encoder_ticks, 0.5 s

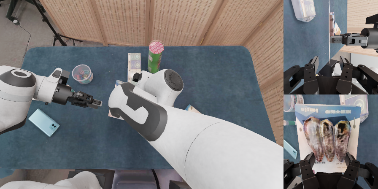R joints 16 1 25 -144 56 154 -53, 372 110 170, 0 48 -88, 0 -88 -48, 62. L joints 1 -9 28 -152 -47 102 11, 337 228 220, -1 -87 -50, 0 -50 87, 46. Camera 152 3 862, 37 7 -93, 15 -99 -1
2234,2059,2330,411,2681,3804,1448,62,2057,1945,2364,320,1510,3205,2171,46

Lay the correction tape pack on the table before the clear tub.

2232,2058,2326,416,2691,3795,1436,22,2057,1945,2364,320,1510,3205,2171,46
